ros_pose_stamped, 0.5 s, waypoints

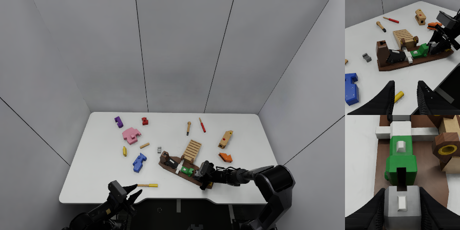R 255 -92 35, 32 64 -70, 89 -45 0, 30. L 123 185 216, 65 -62 -44, -69 -72 1, 22. Camera -101 59 970, 63 -2 -77, 0 -100 2
right_pose: {position: {x: 0.2551, y: -0.0921, z: 0.0354}, orientation: {x: -0.785, y: -0.485, z: -0.329, w: 0.202}}
right_gripper: {position: 0.0299}
left_pose: {position: {x: 0.1235, y: 0.1850, z: 0.2157}, orientation: {x: 0.788, y: -0.314, z: 0.490, w: 0.200}}
left_gripper: {position: 0.0219}

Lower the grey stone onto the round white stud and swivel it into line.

right_pose: {position: {x: 0.2557, y: -0.0942, z: 0.0329}, orientation: {x: -0.788, y: -0.482, z: -0.325, w: 0.203}}
right_gripper: {position: 0.0449}
left_pose: {position: {x: 0.1235, y: 0.1851, z: 0.2158}, orientation: {x: 0.788, y: -0.314, z: 0.491, w: 0.200}}
left_gripper: {position: 0.0453}
